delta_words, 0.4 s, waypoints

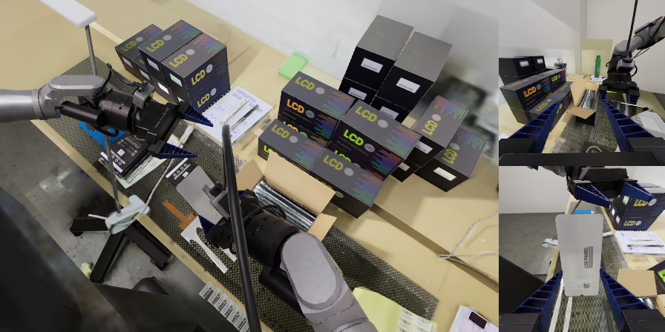R -86 594 215, -69 47 55, 63 0 78, 73. L -110 509 343, 94 -1 -35, -35 -2 -94, 87. Camera 749, 0 88 47, 100 0 0

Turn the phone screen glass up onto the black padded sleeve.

R right 4 up 18 away 13 tipaway 7 cw 1 tipleft 9 close 5 L right 2 up 1 near 24 cw 6 tipright 1 open 1
